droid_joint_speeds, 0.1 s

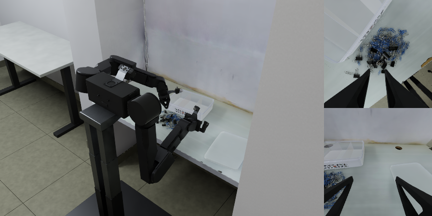R joints 1 5 -2 -113 -5 0 43, 443 -231 120, 93 0 -36, 0 -100 1, 99. L joints 75 -25 -96 93 86 24 -63, 458 43 103, 9 -20 -98, -70 -71 8, 35. Camera -818 -1002 1214, 63 53 -56, 65 -76 0

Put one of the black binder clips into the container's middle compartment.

[0.00, 0.00, 0.00, 0.00, 0.00, 0.00, 0.00, 0.01, -0.04, 0.00, -0.05, -0.35, -0.22, -0.95, 0.31, 0.64]
